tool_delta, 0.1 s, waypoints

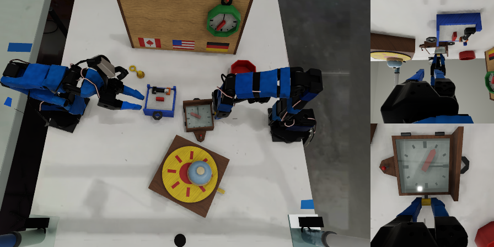R 93 588 273, -7 100 1, -6 -2 100, 14. L -118 501 262, 87 48 -11, 13 0 99, 19. Camera 623, 0 93 37, 100 0 0

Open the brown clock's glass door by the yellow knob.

R507499475498509500498 L500500501500498500499
